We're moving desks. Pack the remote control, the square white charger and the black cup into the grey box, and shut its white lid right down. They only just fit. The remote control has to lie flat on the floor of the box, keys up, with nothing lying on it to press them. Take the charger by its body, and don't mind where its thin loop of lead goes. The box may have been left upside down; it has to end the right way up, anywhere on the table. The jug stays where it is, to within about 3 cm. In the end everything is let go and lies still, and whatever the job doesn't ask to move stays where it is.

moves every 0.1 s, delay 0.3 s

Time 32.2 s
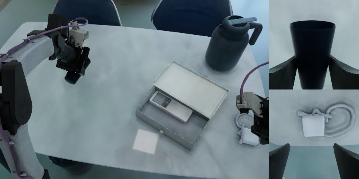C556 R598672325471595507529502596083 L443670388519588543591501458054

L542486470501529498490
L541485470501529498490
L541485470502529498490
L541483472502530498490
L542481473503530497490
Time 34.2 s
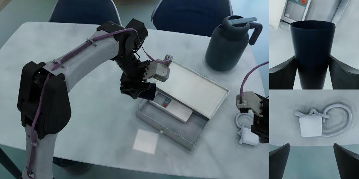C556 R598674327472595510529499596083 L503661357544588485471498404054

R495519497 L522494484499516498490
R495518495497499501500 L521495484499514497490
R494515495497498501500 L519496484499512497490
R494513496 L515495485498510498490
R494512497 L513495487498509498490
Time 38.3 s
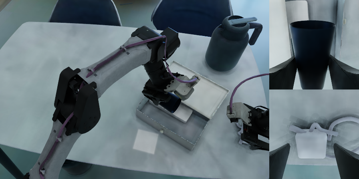C556 R596688326471595506527502596083 L522669351540588473439504421054

L494511481496498502490
L495504483497499501490
L499499487
L499499487
L499496487
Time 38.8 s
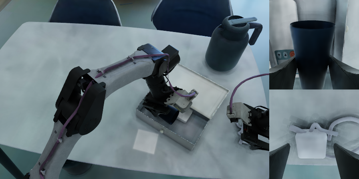C556 R596688326471595506527502596083 L520680348537588470440498420054

L499495487
L499497487
L499499487
L499502487
L499503487
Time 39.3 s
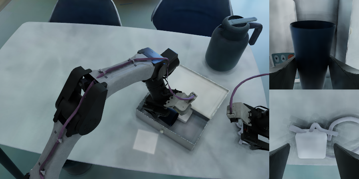C556 R596688326471595506527502596083 L521683348538588471440500420054

L498503486497499501490
L497502485497499501490
L496502484496499502490
L496502485496500502490
L496502485496500502490
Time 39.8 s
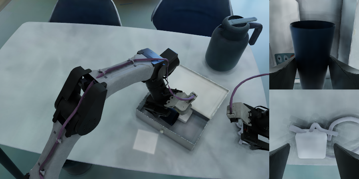C556 R596688326471595506527502596083 L521683349539588473440502420054

L496502485496500502490
L496502485496500502490
L496502485496500502490
L496502485496500502490
L496502485496500502490
L497502487497500502490
L497502488497500502490
L498502489497500502490
L498502489497500502490
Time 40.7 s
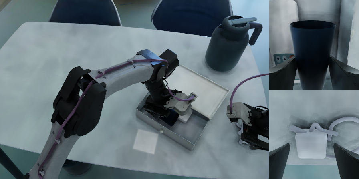C556 R596688326471595506527502596083 L521683348539588473440502420054

L498502489497500502490
L497500488497500502490
L495498486497500502490
L496498486497500501490
L496498488497499501490
L498499490497499501514
L499499492
R500500501500500500460 L500499494498499501510
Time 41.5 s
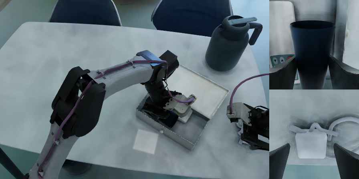C556 R596688326471595506527502596083 L520683346538588471440500420054

R500500501500500500460 L500500495
R501500501500500500460 L500499496
R501500500500500500460 L501498496
R501500500500500500460 L502486498
R501500500500500500460 L503474499
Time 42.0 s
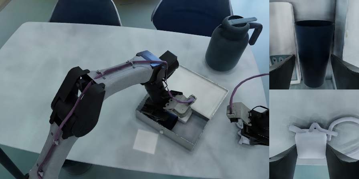C556 R596688326471595506527502596050 L520683346539588471440500420066

R503485500 L505459502
R506470499 L508450504
R501450503502502500490 L497446506503498497500
R496438513506503498490 L485447507504496496500
R485445515506506498490 L471458506504494496506
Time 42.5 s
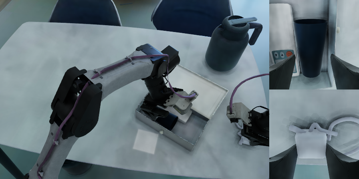C556 R595686323469595502527507596050 L519672345536588469440496420065

R474458513504508499490 L463457511507493494506
R469468509501510500490 L456463510507492495500
R466474507500512500490 L456471510507493495500
R464476508500514500490 L457477507506494496500
R463478507500515500490 L456479507506494497500
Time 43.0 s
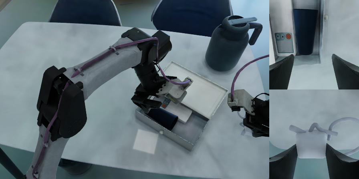C556 R588667326471595507528501596050 L509659346540588474446499416070

R463481507500516499490 L457477508507495497507
R463483508500516499490 L457477508508495496507
R462484510501517498490 L456477508508495496500
R462488511502517498490 L456478507507495497500
R461492511501517498490 L457478506507495497500
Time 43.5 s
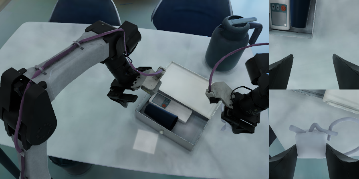C556 R570662326471595508537504593050 L491653348545587482455504411077

R462496510500517499490 L457480504506496497500
R467501511500516499490 L456480503506496497508
R473503511499515498490 L460481502506496497508
R479503511499513498490 L466482501506497497500
R483502512501511498490 L473484499505498497500
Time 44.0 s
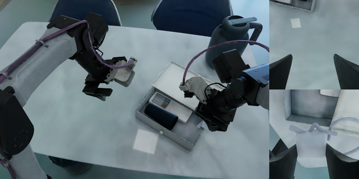C556 R553660327472595513548502588050 L473647353548587493465512407080

R490499511502509498490 L483488498503500497500
R495497510502506498490 L486490498503500497500
R499497511502505498490 L487490498503500497500
R499497511502504498490 L486489498503499497500
R499497511502503499490 L488488497503500497500
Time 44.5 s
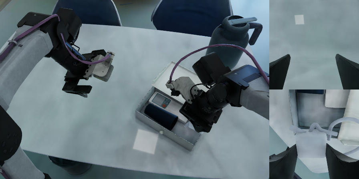C556 R546662327474596514556503583050 L463644354550587498470516406084

R499497511502502499490 L490489496503500498500
R499497511 L491489497503500498500
R499497511 L491489497503499498500
R499497511 L490489498503499498500
R499497511 L493489497503500497500
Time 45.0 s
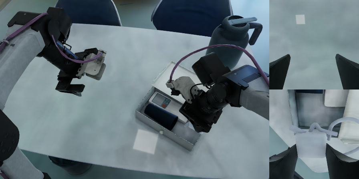C556 R547662327475596514557503582050 L458643355551586500471517406084

R499498509 L496490497503500498500
R500498506 L498490497503501498500
R501499503 L499490496502500498500
R501499503 L499491496502500498500
R501499502 L499491497502500498500
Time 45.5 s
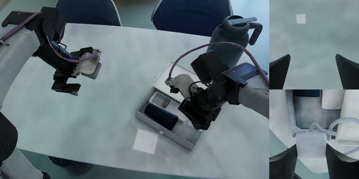C556 R546661329475596515557502582050 L456642355551586501472518406084

R500499502 L499491497502500498500
R501499502 L499491497502500498500
R501500502 L499491497502500498500
L499491497502500498500
L499491498503500498500
L500493499
L500497500
hold
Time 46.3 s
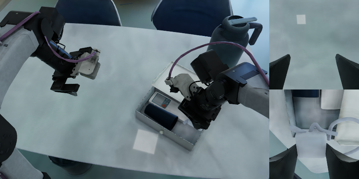C556 R546661330476596515557501582050 L455641354552586502473519406084

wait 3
R496510502
R492522503
R492534500
R495544490495499497490
R499535485494499497490
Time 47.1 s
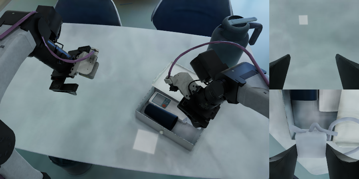C556 R544662334474594520558499581050 L455640354552585503473520406084

R503532483494499497490
R504529484496499498490
R505527483496499498490
R505527482495499497490
R504524485496499498490
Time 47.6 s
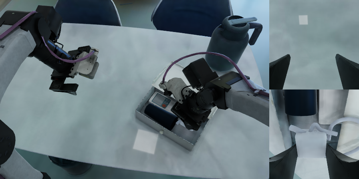C556 R542673334474594520558499581050 L455640354552585503473520406084

R504523486496499498490
R505521485496499497490
R504519486496499497490
R504518487496499498490
R504519488496499498490
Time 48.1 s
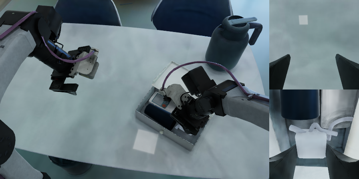C556 R542679333474595519558499581050 L455640354552585503473520406084

R504519487496499498490
R504518487495499498490
R505515486495499498490
R504513486496499498490
R504513486496499498490
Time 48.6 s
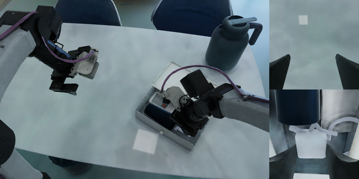C556 R542682333475595520558499581050 L455640354552585503473520406084

R505513486495499498490
R505513486495499498490
R505513486495499498490
R505513486495499498490
R505513486495499498490
R504506484495499498490
R504500482495498498490
R503495481496498498490
R501489481497498498490
R499492490
R499496495
R500497498
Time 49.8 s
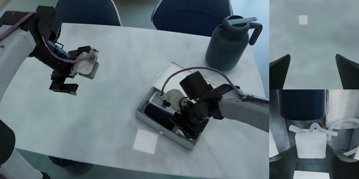C556 R543683329477596514557501582050 L455640354552585503473520406084

R500500497
R501503496
R501505496
R502507495
R503509495
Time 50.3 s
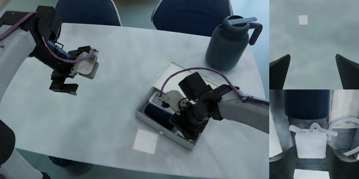C556 R542683330476596516557501582050 L455640354552585503473520406084

R503511494
R504510493
R504507492
R504505493
R504505493
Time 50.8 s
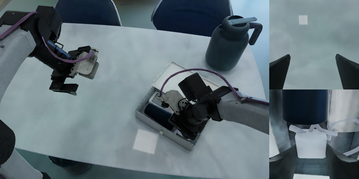C556 R541684331475595517557500582050 L455640354552585503473520406084

R504505493
R504504493
R504504493
R504504493
R504504493
R504504493
R503503495
R501501498
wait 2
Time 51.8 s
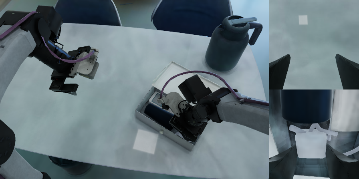C556 R542685329476596515557501582050 L455640354552585503473520406084

R501500501500500500514
R502500502500500500509
R502500502500500500508
hold
R499487502
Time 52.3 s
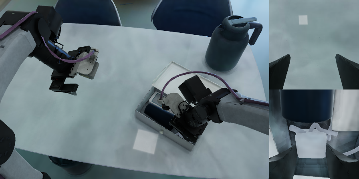C556 R543686329477596516557500582060 L455640354552585503473520406084

R499474503
R496456507
R493442512504499503500
R498436515505503508500
R505438515504506512500
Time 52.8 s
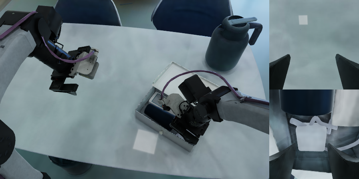C556 R544682327480598510557503582059 L455640354552585503473520406084

R515456512501511515492
R518471510499513518492
R520480507496514520490
R520483504495513521494
R519484502495513521491
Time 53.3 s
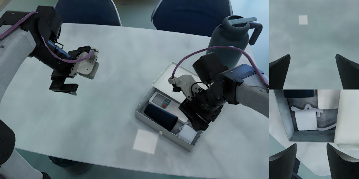C556 R550665331472595514567509574051 L455640354552585503473520406084

R518484501495512522495
R517486501495512522492
R516487503496513522495
R514490505496513522491
R513494506495513522494
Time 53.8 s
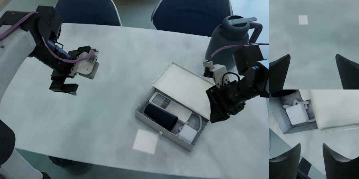C556 R563662334455588514579531553039 L455640354552585503473520406084

R511499508493513522492
R510500510493513522495
R509500513494514522492
R509499516495515521494
R509499517495516522491
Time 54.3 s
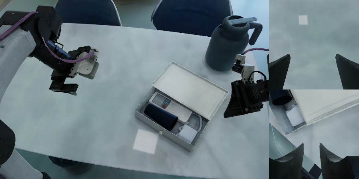C556 R572663336440578519579553532026 L455640354552585503473520406084

R510499520496517521494
R511499520495518522492
R511499520495518522495
R510501521494518522494
R509502522494518522500
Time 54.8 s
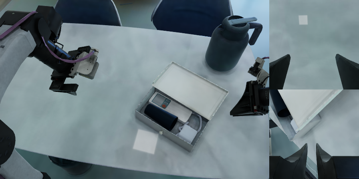C556 R578667341429565527569571510014 L455640354552585503473520406084

R505506523493518522500
R502510524492518523500
R493514523490517524494
R487515521488515524494
R486507511488511520500
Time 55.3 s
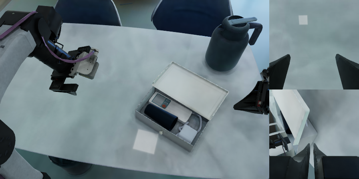C556 R584673352426552543555583493006 L455640354552585503473520406084

R480502507489506516500
R476501507493502512500
R475502507495501509500
R480503501494500508500
R484502500494500507500
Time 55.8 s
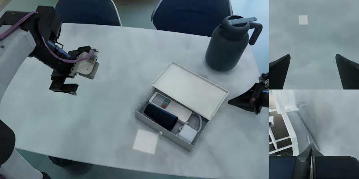C556 R582678360426544551540590482000 L455640354552585503473520406084

R487503502496500506500
R487503502497500505500
R486504500496500505500
R487505500496499504500
R488505500496499503500
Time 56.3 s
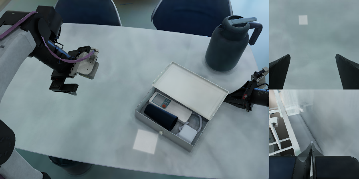C556 R577679363425542551537591480000 L455640354552585503473520406084

R489505501497499503500
R492504501498500502500
R494504499497500502500
R495504497497499502500
R495503497498499502500
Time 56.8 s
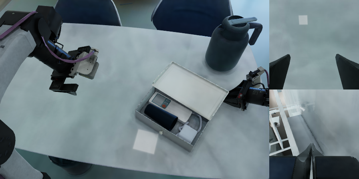C556 R574680364424541551535591479000 L455640354552585503473520406084

R495503497498499502500
R495503497498499502500
R495503497498499502500
R495503497
R496503497
R495503497
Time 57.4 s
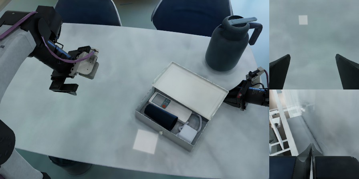C556 R573680364424541550535591478000 L455640354552585503473520406084

R495503497
R495503497
R495503497
R496503497
R496502497
R498501498
R498500498
R498500499
R498500499
R498500499
R498500499
R498500499
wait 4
R500484499
R500469499
R499451499
R499433503507500498500
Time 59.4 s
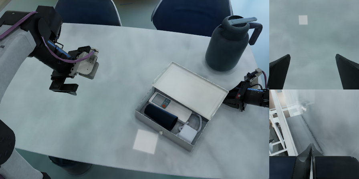C556 R572681363423541549533591476000 L455640354552585503473520406084

R495425501510500497500
R490425496510500497500
R482433486508500497500
R477442477506500498500
R475459469503501499500
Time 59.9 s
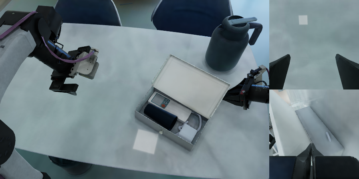C556 R570664358422542547532591472000 L455640354552585503473520406084

R475474466
R480484472
R480491473
R479495472501502498500
R480498473
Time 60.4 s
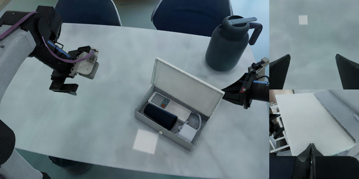C556 R559649347421540547533592477000 L455640354552585503473520406084

R482504474500503498500
R482511475500504498500
R484513477500504498500
R487520481499504499500
R489525484499504498500
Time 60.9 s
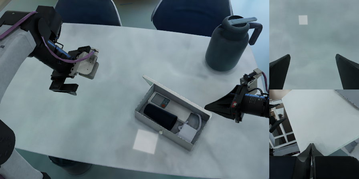C556 R549651334421540547534592479000 L455640354552585503473520406084

R491526485498504498500
R495526490499505498500
R498523497501505498500
R500522499500504498500
R501520499498504498500
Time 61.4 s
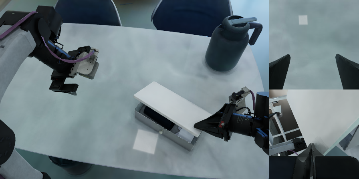C556 R543661326421540546533592478000 L455640354552585503473520406084

R502517500498504498500
R502514502500504497500
R502513503500503497500
R502512503500503497500
R502511503500503498500
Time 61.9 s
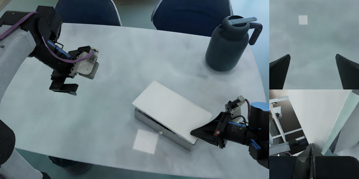C556 R542669324421539547533592478000 L455640354552585503473520406084

R502510503500503498500
R502510502500503498500
R503510501500503497500
R504510501499503497500
R504510500498503496500
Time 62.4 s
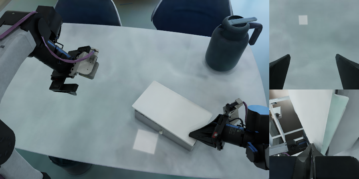C556 R541671324421538547532592479000 L455640354552585503473520406084

R504510500498504496500
R504509501498504496500
R504509500498503496500
R504509500498503496500
R504509500499503496500
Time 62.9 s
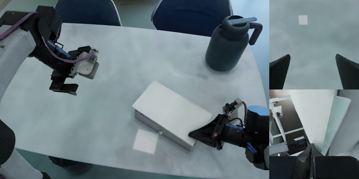C556 R541671324420537547531593479000 L455640354552585503473520406084

R504509501499503496500
R504510500498503496500
R504510500498503496500
R504509501499504496500
R504509501499504496500
R504510500498503496500
R504509500498503496500
R504509501498503496500
R504509501498503496500
R504509501499503496500
R504509501499503496500
R504510501498503496500
R504510501498503496500
R505496501498504496500
R505483501499504495500
R516469500502503495514
R527456504507503496513
R537451507513502497525
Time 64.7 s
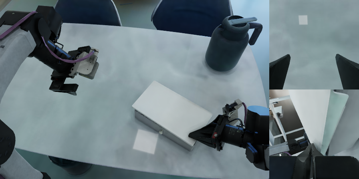C556 R541671321421541545531591472000 L455640354552585503473520406084

R540452503516499497515
R538460499516496496521
R535463498519495495513
R523472502520494494508
R513482506519494494500
